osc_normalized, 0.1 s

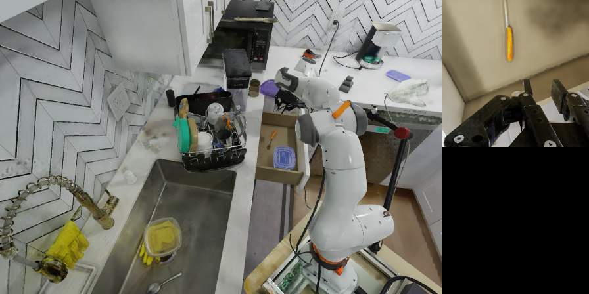R 618 -464 0, 19 7 -98, 92 35 21, 28. Camera 51 477 872, 50 -42 -76, -64 -76 0

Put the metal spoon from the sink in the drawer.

[-0.031, 0.135, 0.133, 0.004, 0.035, 0.091, 0.36]
